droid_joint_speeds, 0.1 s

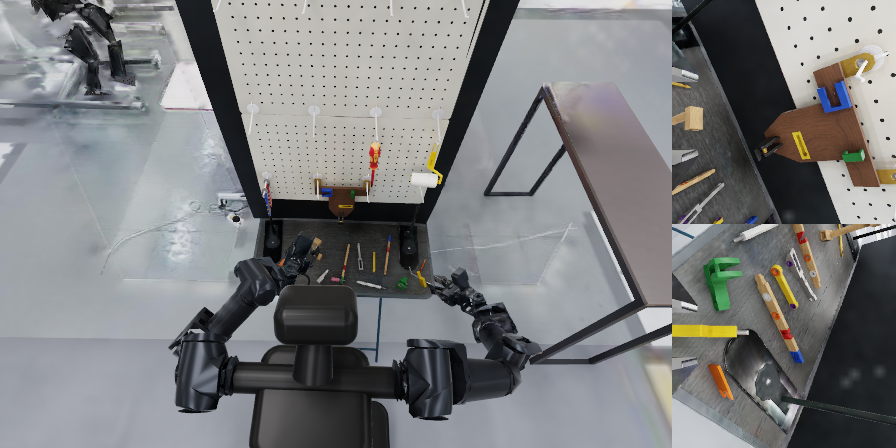R joints -16 -54 52 -52 -50 -22 36, 454 -407 75, 65 55 -53, 65 -76 1, 35. L joints -15 24 -30 -132 48 68 43, 473 64 301, 84 -21 -49, -35 -91 -22, 51. Camera -149 -43 1369, 55 1 -83, 3 -100 1

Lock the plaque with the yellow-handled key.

[-0.15, 0.26, 0.02, 0.36, 0.12, -0.05, 0.15, 0.68, 0.00, 0.00, 0.00, 0.00, 0.00, 0.00, 0.00, 0.53]
